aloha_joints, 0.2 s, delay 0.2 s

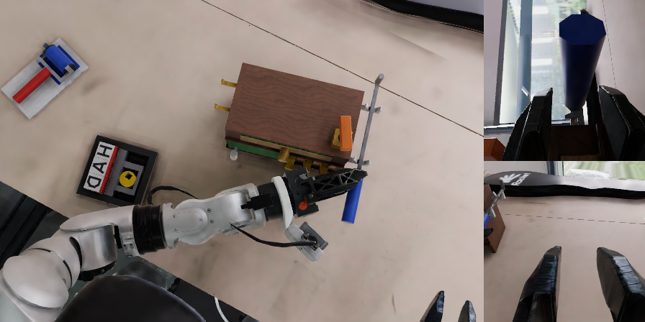R joints 32 -39 -33 -36 51 15 16, 236 -265 141, 96 18 -21, 18 -98 0, 30. L joints -34 12 -47 5 69 8 0, 326 -96 94, 71 -70 -2, -1 2 -100, 35. Camera 146 -27 832, 17 10 -98, 50 -87 0
[-0.592, 0.214, -0.813, 0.080, 1.212, 0.133, -0.004, 0.43, 0.551, -0.685, -0.574, -0.636, 0.895, 0.263, 0.272, 0.36]

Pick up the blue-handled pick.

[-0.592, 0.209, -0.814, 0.083, 1.212, 0.137, -0.002, 0.00, 0.551, -0.685, -0.574, -0.636, 0.895, 0.263, 0.272, 0.36]
